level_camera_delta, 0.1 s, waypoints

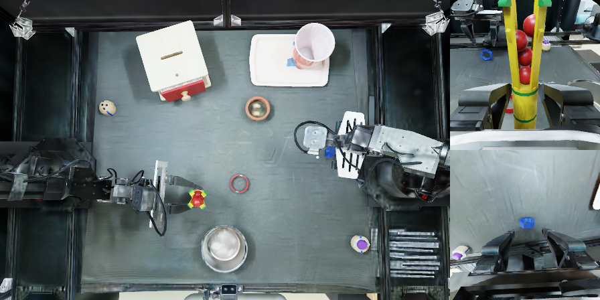R 278 781 63, -4 100 1, 15 0 99, 61. L -73 717 -55, 98 17 -9, -9 0 -100, 29. Camera 849, -1 100 8, 100 1 0

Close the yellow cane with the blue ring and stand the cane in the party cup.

R497511499497500475501 L500500500500499499471
